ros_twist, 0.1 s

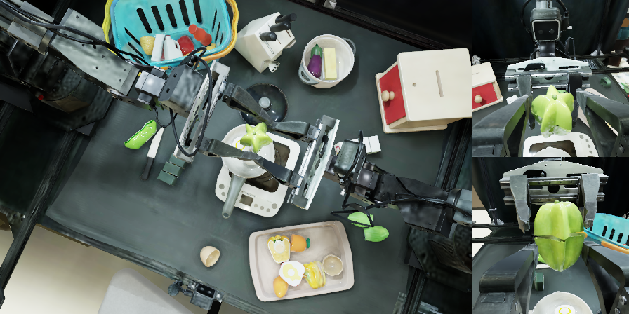R -3 12 227, -1 100 7, 100 1 0, 42. L -6 13 260, 0 -100 -9, -100 0 0, 49. Camera -108 14 706, 14 5 -99, 37 -93 1

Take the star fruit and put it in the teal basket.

right_twist: {linear: {x: 0.000, y: 0.000, z: 0.000}, angular: {x: 0.00, y: 0.00, z: 0.00}}
right_gripper: {position: 0.000}
left_twist: {linear: {x: 0.000, y: 0.000, z: 0.000}, angular: {x: -0.02, y: 0.01, z: -0.03}}
left_gripper: {position: 0.042}
